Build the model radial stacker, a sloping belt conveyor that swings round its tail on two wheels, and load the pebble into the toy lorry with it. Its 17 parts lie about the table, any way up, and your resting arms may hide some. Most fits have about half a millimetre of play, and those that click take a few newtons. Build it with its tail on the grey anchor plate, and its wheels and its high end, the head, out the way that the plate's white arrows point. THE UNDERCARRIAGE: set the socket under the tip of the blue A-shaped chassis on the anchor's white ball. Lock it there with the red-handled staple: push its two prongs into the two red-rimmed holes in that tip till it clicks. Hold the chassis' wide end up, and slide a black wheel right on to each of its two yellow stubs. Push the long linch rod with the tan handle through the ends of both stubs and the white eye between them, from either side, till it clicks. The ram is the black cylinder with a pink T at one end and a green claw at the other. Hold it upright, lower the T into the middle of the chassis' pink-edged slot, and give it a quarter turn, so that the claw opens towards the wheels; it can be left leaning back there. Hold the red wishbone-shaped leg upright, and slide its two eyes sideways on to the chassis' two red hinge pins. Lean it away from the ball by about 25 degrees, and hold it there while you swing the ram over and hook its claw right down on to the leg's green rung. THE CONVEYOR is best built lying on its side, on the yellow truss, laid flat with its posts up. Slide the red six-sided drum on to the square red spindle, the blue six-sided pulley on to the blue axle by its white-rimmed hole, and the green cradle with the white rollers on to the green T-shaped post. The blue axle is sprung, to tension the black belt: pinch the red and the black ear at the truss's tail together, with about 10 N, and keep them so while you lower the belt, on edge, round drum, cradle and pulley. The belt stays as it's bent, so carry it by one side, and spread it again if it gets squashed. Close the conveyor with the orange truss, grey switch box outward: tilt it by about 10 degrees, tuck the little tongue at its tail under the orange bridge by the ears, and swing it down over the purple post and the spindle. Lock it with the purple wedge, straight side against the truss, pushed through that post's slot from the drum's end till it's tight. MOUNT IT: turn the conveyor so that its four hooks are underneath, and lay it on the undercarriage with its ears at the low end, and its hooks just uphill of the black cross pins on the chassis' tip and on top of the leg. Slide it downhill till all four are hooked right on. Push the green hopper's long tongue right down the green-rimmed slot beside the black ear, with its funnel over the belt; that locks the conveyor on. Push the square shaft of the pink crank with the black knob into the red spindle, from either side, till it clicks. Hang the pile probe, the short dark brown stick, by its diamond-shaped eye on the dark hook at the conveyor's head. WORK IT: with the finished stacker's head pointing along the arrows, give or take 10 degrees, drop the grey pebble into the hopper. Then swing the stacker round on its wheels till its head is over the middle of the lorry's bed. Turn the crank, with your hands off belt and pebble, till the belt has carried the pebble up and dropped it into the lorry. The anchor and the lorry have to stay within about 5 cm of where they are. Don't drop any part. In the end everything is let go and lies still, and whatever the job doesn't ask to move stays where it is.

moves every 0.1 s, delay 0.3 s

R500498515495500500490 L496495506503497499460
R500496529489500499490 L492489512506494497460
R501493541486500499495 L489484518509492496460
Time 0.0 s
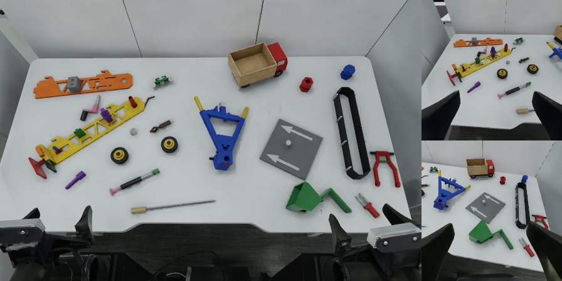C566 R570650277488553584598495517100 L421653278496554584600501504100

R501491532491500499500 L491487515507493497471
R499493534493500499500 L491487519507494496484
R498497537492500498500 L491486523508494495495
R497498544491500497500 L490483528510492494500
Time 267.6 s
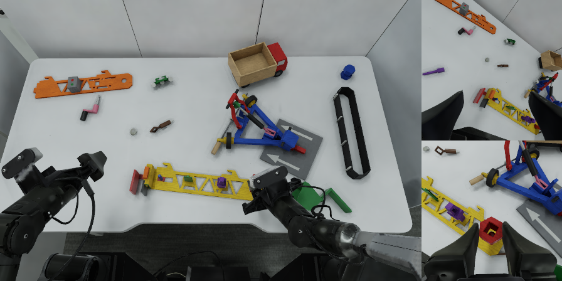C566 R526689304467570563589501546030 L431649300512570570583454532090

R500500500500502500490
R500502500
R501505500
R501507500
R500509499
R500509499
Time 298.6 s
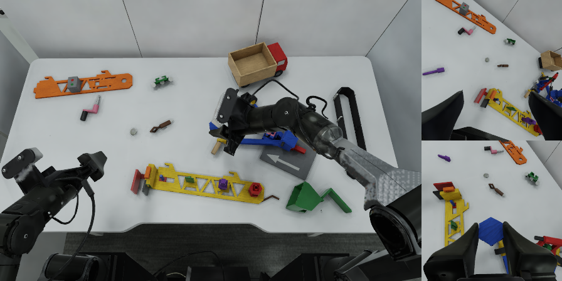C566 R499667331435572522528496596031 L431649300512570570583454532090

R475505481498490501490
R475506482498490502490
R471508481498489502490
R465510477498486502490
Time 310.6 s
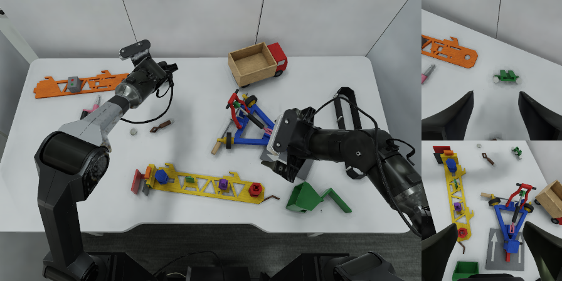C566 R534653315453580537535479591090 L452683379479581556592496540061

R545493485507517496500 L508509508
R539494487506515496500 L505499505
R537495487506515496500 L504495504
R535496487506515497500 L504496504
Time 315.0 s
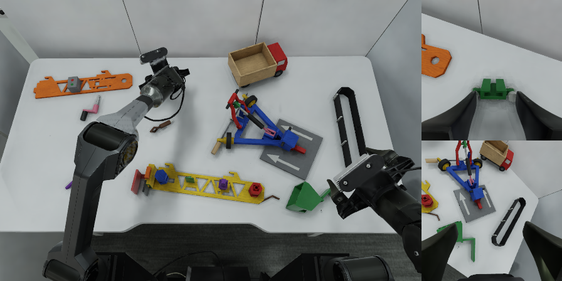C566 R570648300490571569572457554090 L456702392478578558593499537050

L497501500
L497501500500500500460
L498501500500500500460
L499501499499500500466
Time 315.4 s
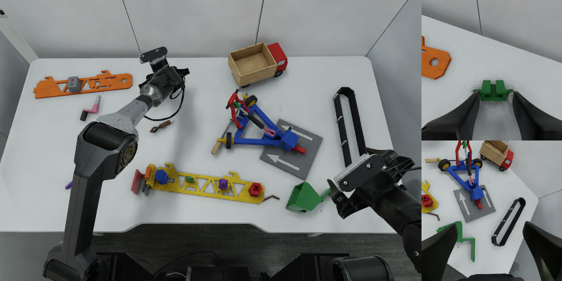C566 R570648300490571569572457554090 L456702392478578558593498537045

L500501499500500500466
L500501499500500500466
hold
hold
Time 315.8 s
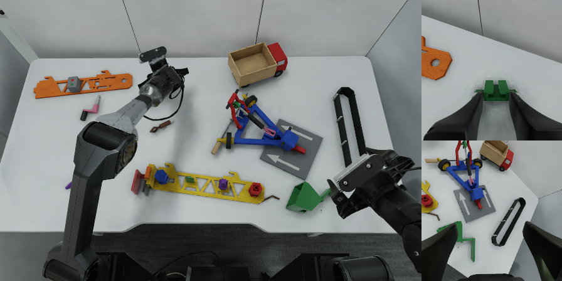C566 R570648300490571569572457554090 L456702392478578558593499537035

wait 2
L500488499
L500475499
L506471488496502499490
L513468478493503498490
L519471470492504497490
L524477464491505498490
L526482462491506498490
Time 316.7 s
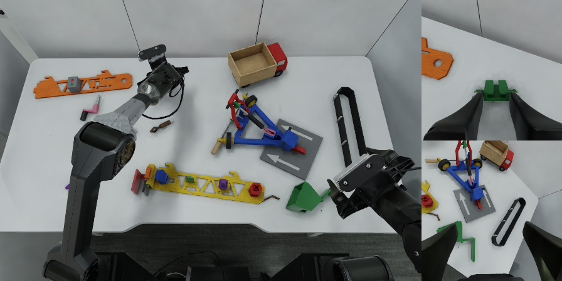C566 R570648300490571569572457554090 L456698391479580557593498536035

L526482462492507498490
L524481461493507498490
L522481462493507498490
L521482460493508498490
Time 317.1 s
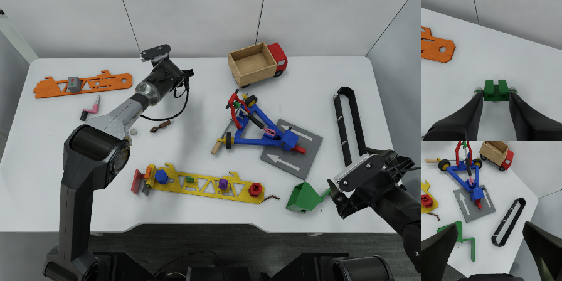C566 R570648300490571569572457554090 L463691380484585550595499532035

L520483459493508499490
L519484459493508499490
L518485458493507499490
L516486456493508499490
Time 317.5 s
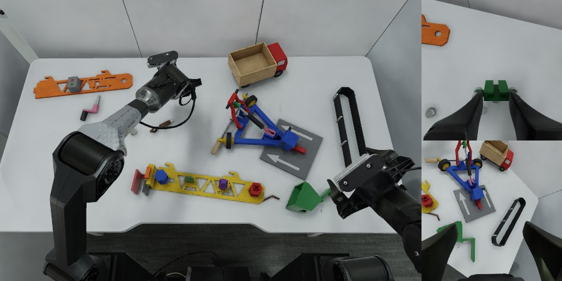C566 R570648300490571569572457554090 L469687369490589544597499524035

L515487456493508499490
L513488455493508499490
L512489455492508499490
L511490455492508499490
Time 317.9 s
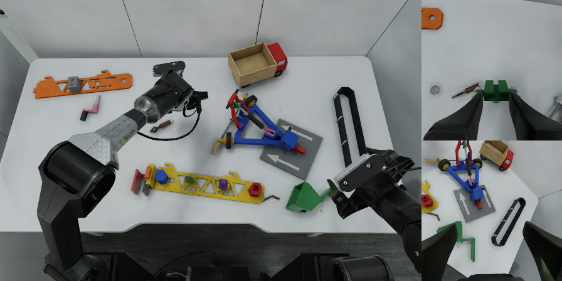C566 R570648300490571569572457554090 L474683356494592538599499516035

L509492454491508499490
L508494452491509499490
L507495453491509499490
L506497453490509500490
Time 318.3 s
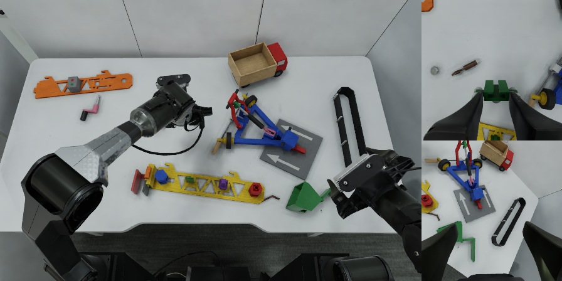C566 R570648300490571569572457554090 L477680342498595531600499508035

L505499452490509500490
L505501452489509500490
L504505456488508501490
L503507463488507501490
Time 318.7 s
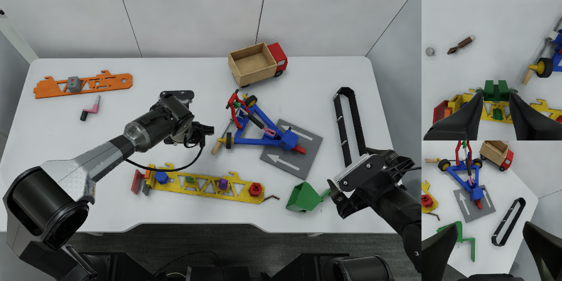C566 R570648300490571569572457554090 L479679328502597523600498499035

L503507469490506501490
L502505474491505501490
L502503478493504501490
L502501485495503501490
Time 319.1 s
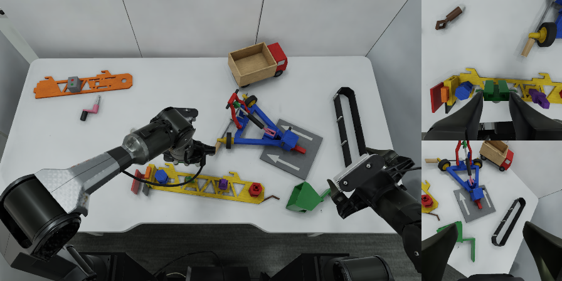C566 R570648300490571569572457554090 L479681316502599511600499491035

L501503489496502500490
L501504492497501500490
L501506493497501500490
L502507495
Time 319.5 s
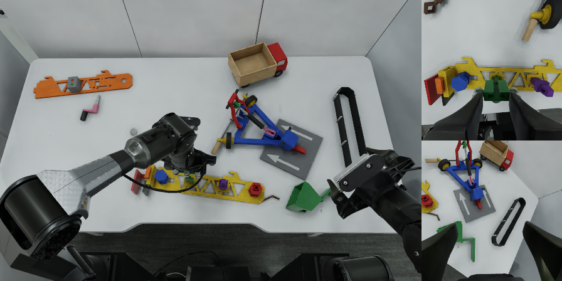C566 R570648300490571569572457554090 L479683311502600505599499488035

L502508495
L503509496498502500490
L503507497
L503504497
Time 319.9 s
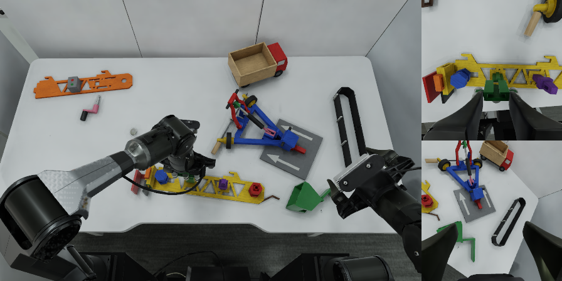C566 R570648300490571569572457554090 L479685309501600503599499488035

L503502497
L503502498
L503502498
L503501498
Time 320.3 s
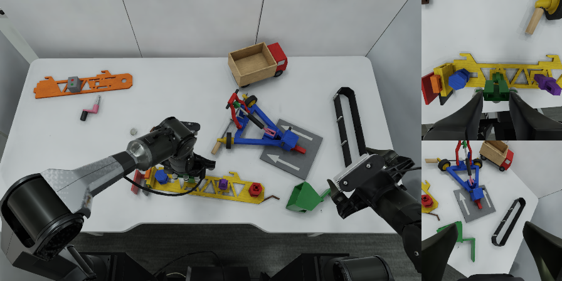C566 R570648300490571569572457554090 L479686309501600502599499487035

L503501498
L502500499
hold
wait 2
L502499500
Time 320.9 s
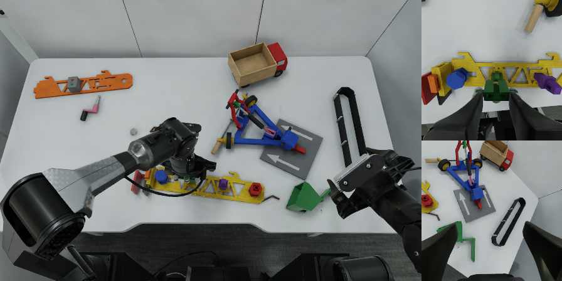C566 R570648300490571569572457554090 L479687308501600501599499486035

L503499501
L502499501
L502498501
hold
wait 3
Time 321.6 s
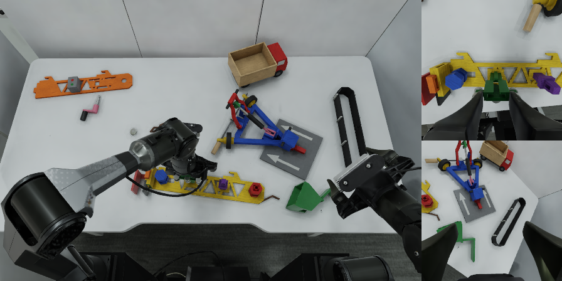C566 R570648300490571569572457554090 L480687308501600501599499486035

hold
hold
hold
L499500499499500499490
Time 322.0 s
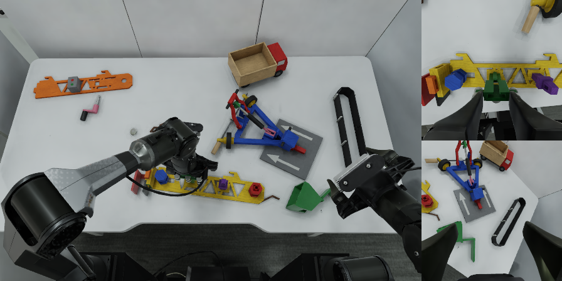C566 R570648300490571569572457554090 L480687309502600501599499486035

L498500499
L498502499
L498503500
L498506500
L497508499
L497510499
L497511500
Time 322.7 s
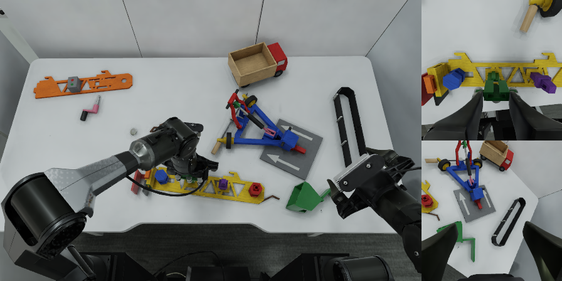C566 R570648300490571569572457554090 L481687308502600500599498486035

L498509500
L498507500
L498507500
L498507500
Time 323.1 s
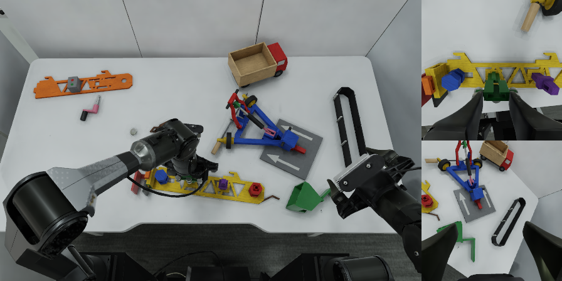C566 R570648300490571569572457554090 L481688308502600500599498486035

L498507500
L498507500
L498507500
L498507500
L498507500
L498506500
L498506500
L498506500
L498507500
L498503500
L498500500
L498497500
L498493500
L498494500
L498494500
L499494500
L498494500
L498494500
L499495500
L499495500
L499495501
L500495501
L500497501
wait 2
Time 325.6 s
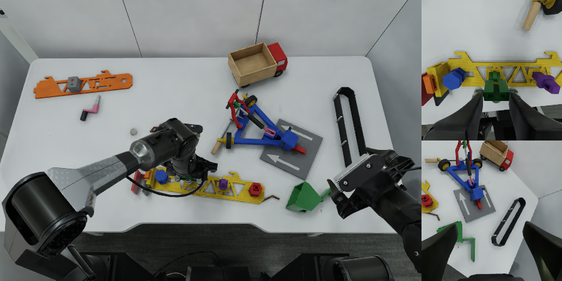C566 R570648300490571569572457554090 L480687308502600500599498486035

hold
L499500501
L498499501
L499501501
L499503500
L500506500
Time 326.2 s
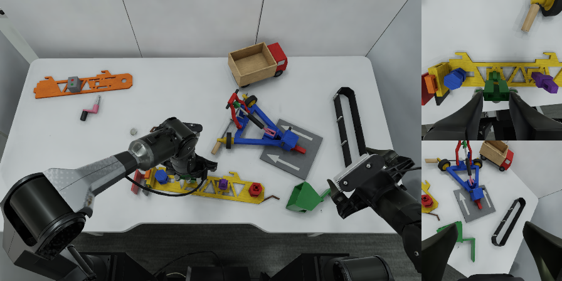C566 R570648300490571569572457554090 L480687308502600500599498486035

L500508500
L500510499
L499513499
L499512499
L499511499
L499509499
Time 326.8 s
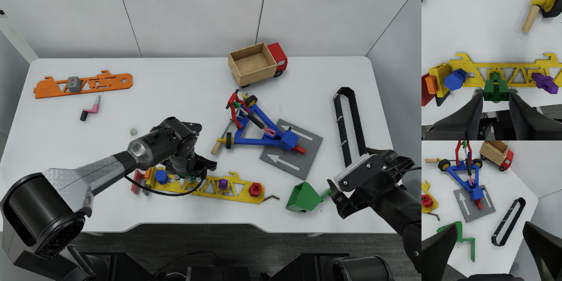C566 R570648300490571569572457554090 L480687309503600501599497486035

L499508499
L499508498
L499508498
L499507499
